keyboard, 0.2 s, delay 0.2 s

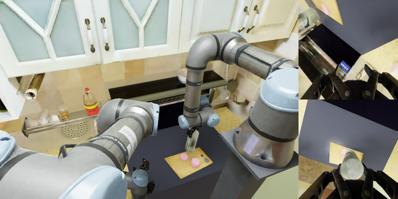R 310 952 849, -1 100 3, 77 -1 64, 72. L -64 1018 663, -4 31 95, -70 67 -25, 87. Camera 1203, 0 61 80, 100 0 0

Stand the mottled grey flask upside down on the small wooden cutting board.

R> d2 f8 s1 x40 L> a48 f8 s16 k5 q12 l9
